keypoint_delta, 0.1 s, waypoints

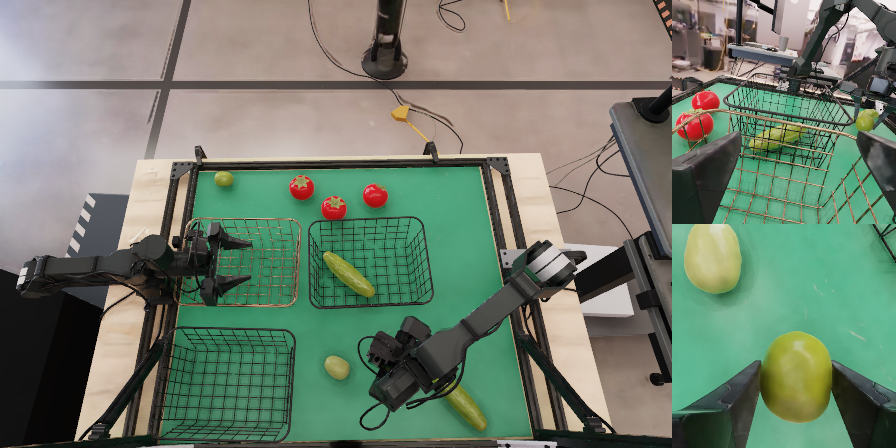R 109 971 117, -29 94 17, 49 -1 87, 45. L -209 869 318, 100 7 6, 7 -17 -98, 80. Camera 1033, -1 90 43, 100 1 0

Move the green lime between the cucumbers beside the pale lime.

R500523500510499518489499482 L500500500500501500500501500
